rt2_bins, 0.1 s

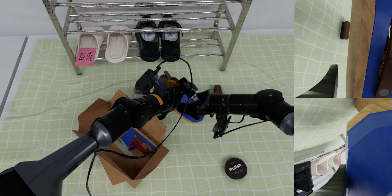R 358 -81 193, 34 83 -44, -66 55 52, 87. L 365 -62 219, 52 -64 -57, 13 -60 79, 95. Camera 6 50 777, 54 -2 -84, -3 -100 0

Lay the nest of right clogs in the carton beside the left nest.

0 128 128 128 128 128 128 138 128 128 128 129 128 128 116
